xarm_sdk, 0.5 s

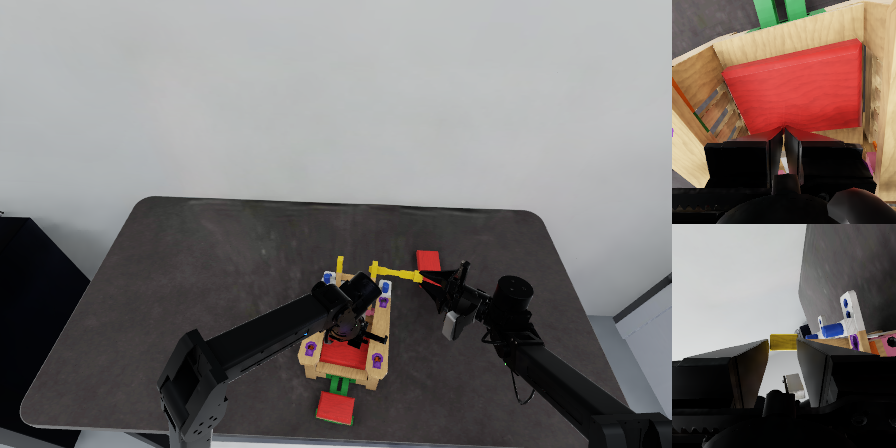R 381 -150 211, 59 79 -17, -30 3 -95, 23. L 288 2 92, 17 -20 -96, 39 91 -12, 0. Camera -55 41 886, 66 1 -75, 4 -100 2
right.set_servo_cartesian([380.7, -150.2, 210.8, -99.9, 14.8, -39.1])
right.set_gripper_position(225)
left.set_servo_cartesian([287.5, 2.0, 92.4, -172.7, 13.8, 158.8])
left.set_gripper_position(0)

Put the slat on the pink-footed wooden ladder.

right.set_servo_cartesian([384.1, -137.3, 211.3, -99.9, 14.6, -39.7])
right.set_gripper_position(0)
left.set_servo_cartesian([287.3, 1.9, 80.6, -173.5, 13.0, 158.6])
